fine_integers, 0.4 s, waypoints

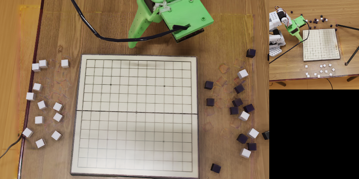R 119 40 58, 24 11 -96, -43 90 -1, 62. Camera 297 14 417, -24 -5 -97, -3 100 -4
11855,3972,5797,-6379,28042,752,6193

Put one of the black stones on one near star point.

13216,13666,5863,-13150,27260,845,1903
